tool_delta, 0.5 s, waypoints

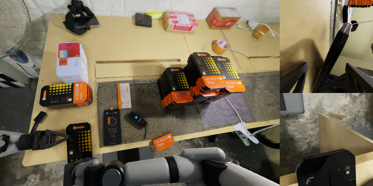R -165 569 -117, -34 94 -4, -93 -35 -14, 0. L -237 550 -5, 93 35 11, 35 -94 4, 59. Camera 583, 13 93 35, 99 -14 0

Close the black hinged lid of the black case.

R499503493500500499500 L499508523499500499501
